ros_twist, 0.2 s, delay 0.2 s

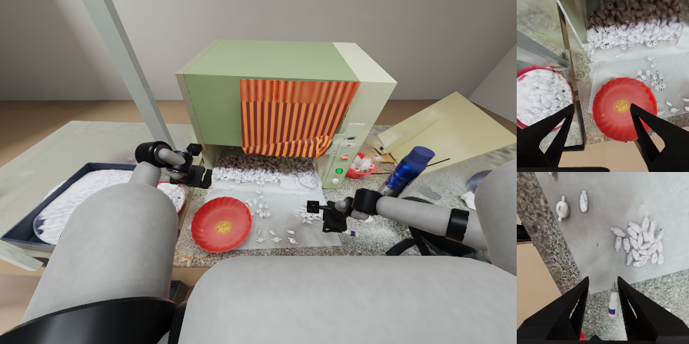R 385 -206 68, 6 16 -99, 97 -26 2, 45. L 481 280 217, 42 -7 -90, -17 -99 0, 89. Base. Camera 64 58 699, 70 0 -72, 0 -100 0

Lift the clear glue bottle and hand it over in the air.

right_twist: {linear: {x: -0.015, y: -0.162, z: -0.004}, angular: {x: -0.14, y: 0.03, z: -0.05}}
right_gripper: {position: 0.046}
left_twist: {linear: {x: 0.000, y: 0.000, z: 0.000}, angular: {x: 0.00, y: 0.00, z: 0.00}}
left_gripper: {position: 0.090}
cmd_vel: {linear: {x: 0.000, y: 0.000}, angular: {z: 0.00}}
